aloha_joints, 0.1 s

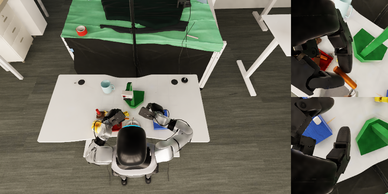R joints -43 -56 53 -28 41 59 -32, 296 -75 152, 0 52 -85, 100 2 1, 37, tips 2 60 132, 0 105 127, -44 44 62. L joints -9 32 -22 -33 13 57 -10, 271 78 151, -1 -64 -77, -100 -1 2, 9, tips 18 -74 126, 17 -86 129, -33 -36 59. Camera -162 -46 1157, 50 -2 -86, -5 -100 0
[-0.154, 0.566, -0.381, -0.581, 0.231, 0.999, -0.182, 0.10, 0.018, -0.074, 0.126, 0.017, -0.086, 0.129, -0.033, -0.036, 0.059, -0.743, -0.977, 0.922, -0.483, 0.724, 1.037, -0.555, 0.37, 0.002, 0.060, 0.132, 0.000, 0.105, 0.127, -0.044, 0.044, 0.062]

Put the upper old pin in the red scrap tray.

[-0.125, 0.662, -0.490, -0.590, 0.345, 1.031, -0.136, 0.00, 0.018, -0.074, 0.126, 0.017, -0.086, 0.129, -0.033, -0.036, 0.059, -0.791, -0.972, 1.072, -0.412, 0.602, 1.083, -0.540, 0.43, 0.002, 0.060, 0.132, 0.000, 0.105, 0.127, -0.044, 0.044, 0.062]
